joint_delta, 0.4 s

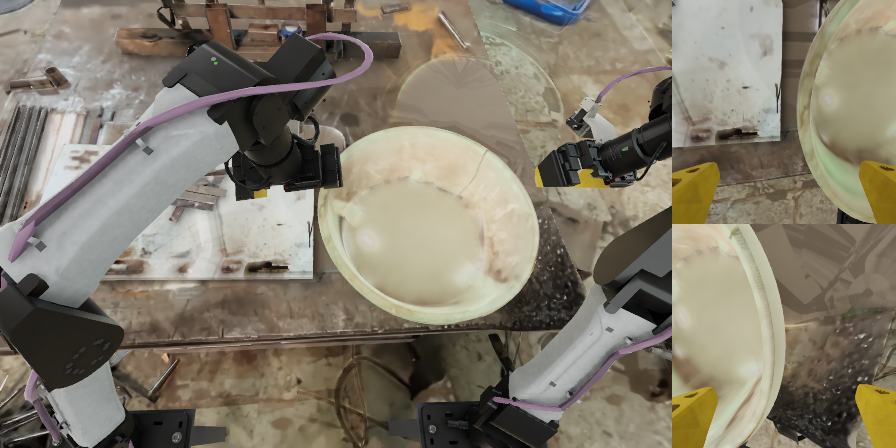R joints -30 122 124 -93 -22 -41, 374 -439 186, 18 32 -93, 20 -94 -29, 94. L joints -40 112 120 -81 0 -43, 327 21 229, 23 -19 -95, 4 -98 20, 93. Camera 5 -1 701, 48 -7 -88, -3 -100 7

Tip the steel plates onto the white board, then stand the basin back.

R482449469493476469501 L473422423512342529501
